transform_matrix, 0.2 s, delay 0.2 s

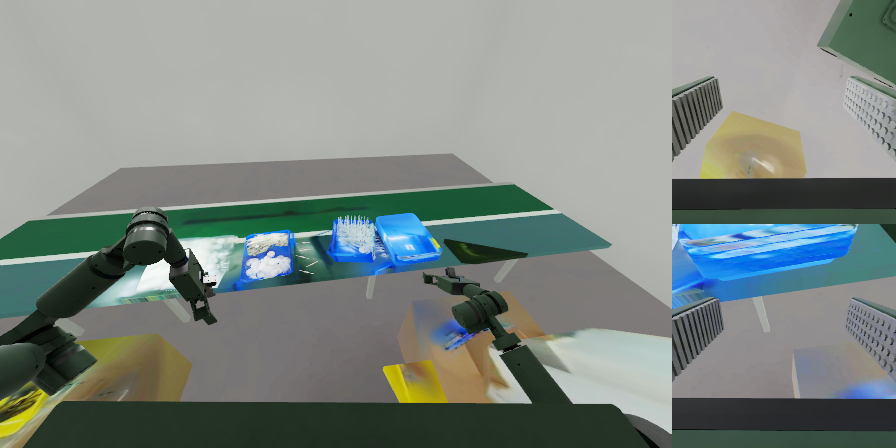R 675 -410 99, 76 1 -66, -2 -100 -4, 85. L 452 377 223, 0 0 -100, -90 -44 0, 85. Base. Camera 108 0 835, 78 0 -63, 0 -100 0
right matrix: 0.655 -0.015 0.755 0.675 -0.037 -0.999 0.012 -0.410 0.755 -0.036 -0.655 0.099; gripper: 0.085
left matrix: 0.440 -0.898 0.002 0.452 -0.898 -0.440 -0.003 0.377 0.004 -0.001 -1.000 0.223; gripper: 0.085
base: 0.000 0.000 0.000

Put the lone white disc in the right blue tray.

left matrix: 0.440 -0.898 0.003 0.452 -0.898 -0.440 -0.003 0.377 0.004 -0.001 -1.000 0.223
base: 0.020 -0.002 -0.015
